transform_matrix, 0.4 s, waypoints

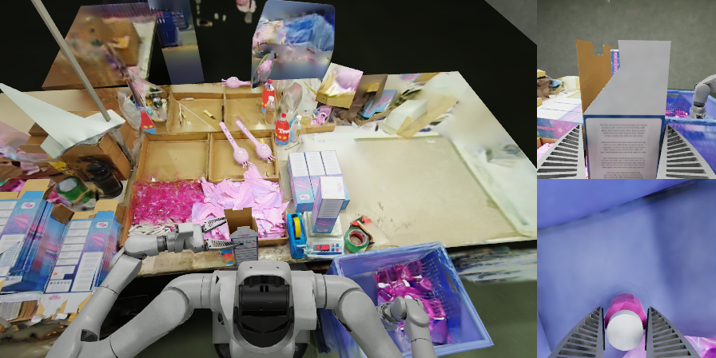R 17 -516 -136, 0 2 -100, 100 -8 0, 55. L 265 117 288, 28 -94 -18, -96 -28 1, 100. Camera -173 9 1280, 56 -2 -82, 0 -100 3
right matrix: 0.082 0.997 0.004 0.017 0.996 -0.082 0.018 -0.516 0.018 0.002 -1.000 -0.136; gripper: 0.055
left matrix: 0.059 -0.959 0.277 0.265 -0.172 -0.283 -0.943 0.117 0.983 0.008 -0.182 0.288; gripper: 0.100

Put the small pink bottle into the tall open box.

right matrix: 0.088 0.996 0.005 0.017 0.996 -0.088 0.019 -0.516 0.020 0.003 -1.000 -0.127; gripper: 0.047
left matrix: 0.055 -0.958 0.283 0.267 -0.167 -0.288 -0.943 0.118 0.984 0.005 -0.176 0.286; gripper: 0.090
